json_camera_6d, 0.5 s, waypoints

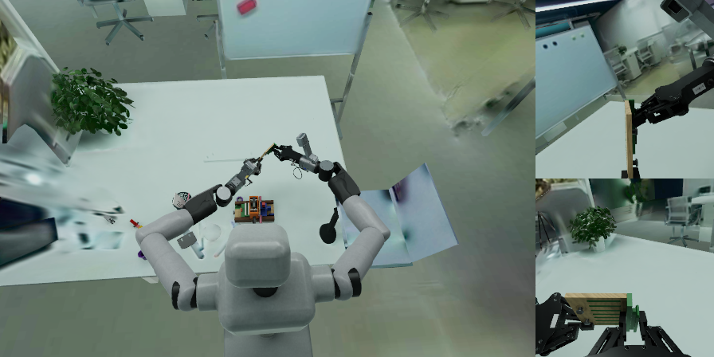R 34 -136 1352, -83 -39 41, 56 -61 55, 15. L -39 -86 1360, 56 -61 55, 73 68 1, 6. Camera 1345, 0 -52 -86
{"right": {"position": [0.034, -0.136, 1.352], "rotation": [-0.033, -0.686, -0.726, 0.563, -0.613, 0.554], "gripper": 0.015}, "left": {"position": [-0.039, -0.086, 1.360], "rotation": [0.386, -0.399, -0.832, 0.733, 0.680, 0.014], "gripper": 0.006}}

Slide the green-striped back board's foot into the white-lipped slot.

{"right": {"position": [0.034, -0.136, 1.352], "rotation": [-0.033, -0.687, -0.726, 0.562, -0.614, 0.554], "gripper": 0.027}, "left": {"position": [-0.039, -0.086, 1.360], "rotation": [0.384, -0.398, -0.833, 0.731, 0.682, 0.011], "gripper": 0.000}}
